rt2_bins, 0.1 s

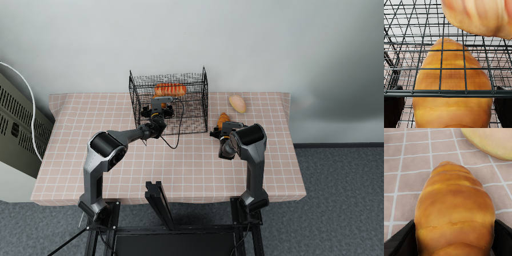R 393 -242 17, 84 -11 -53, -13 -99 1, 63. L 467 83 106, 85 6 -52, 6 -100 -2, 86. Camera -172 -42 1003, 50 -3 -87, -3 -100 2

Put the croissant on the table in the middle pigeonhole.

0 128 128 128 128 128 128 198 126 129 129 128 129 129 35
